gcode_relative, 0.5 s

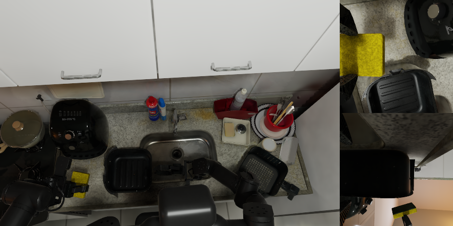R 319 128 49, 5 100 -1, -1 1 100, 94. L 239 443 225, 25 -8 -96, -24 -97 2, 65. Camera 40 38 1377, 42 -2 -91, -6 -100 0

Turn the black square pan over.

T1 G91 G1 X0.6 Y8.1 Z0.0 A0.0 B0.0 C0.0 S93.3
T2 G91 G1 X0.0 Y0.0 Z0.0 A0.0 B0.0 C0.0 S53.5
